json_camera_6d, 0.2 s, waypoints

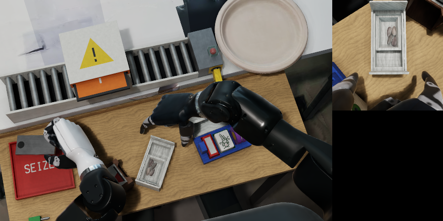R -7 69 1174, -14 67 73, -95 -30 10, 84, tips -21 62 178, -19 163 183, -23 86 125, -40 84 125, -57 84 117. L -259 76 1147, -72 18 67, 5 -95 30, 44, tips 21 90 170, 22 156 175, 26 105 118, 46 107 114, 62 108 107. Camera 1121, 0 -32 -95
{"right": {"position": [-0.007, 0.069, 1.174], "rotation": [-0.290, 0.676, -0.677, -0.947, -0.304, 0.102], "gripper": 0.084, "thumb": [-0.021, 0.062, 0.178], "index": [-0.019, 0.163, 0.183], "middle": [-0.023, 0.086, 0.125], "ring": [-0.040, 0.084, 0.125], "little": [-0.057, 0.084, 0.117]}, "left": {"position": [-0.259, 0.076, 1.147], "rotation": [-0.693, -0.251, -0.675, 0.050, -0.952, 0.303], "gripper": 0.044, "thumb": [0.021, 0.090, 0.170], "index": [0.022, 0.156, 0.175], "middle": [0.026, 0.105, 0.118], "ring": [0.046, 0.107, 0.114], "little": [0.062, 0.108, 0.107]}}

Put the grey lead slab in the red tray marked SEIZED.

{"right": {"position": [-0.008, 0.071, 1.174], "rotation": [-0.294, 0.675, -0.677, -0.945, -0.314, 0.097], "gripper": 0.082, "thumb": [-0.021, 0.062, 0.178], "index": [-0.019, 0.162, 0.184], "middle": [-0.023, 0.086, 0.125], "ring": [-0.040, 0.084, 0.125], "little": [-0.057, 0.084, 0.117]}, "left": {"position": [-0.265, 0.080, 1.160], "rotation": [-0.686, -0.136, -0.714, -0.117, -0.949, 0.293], "gripper": 0.000, "thumb": [0.021, 0.090, 0.170], "index": [0.022, 0.156, 0.175], "middle": [0.026, 0.105, 0.118], "ring": [0.046, 0.107, 0.114], "little": [0.062, 0.108, 0.107]}}
